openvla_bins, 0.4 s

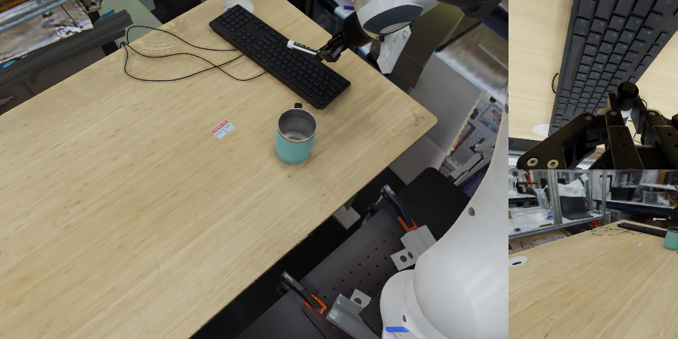R 169 -289 963, -47 16 87, -49 77 -41, 17. Camera 842, 0 -46 -89

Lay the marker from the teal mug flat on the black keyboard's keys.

128 140 150 128 128 128 1
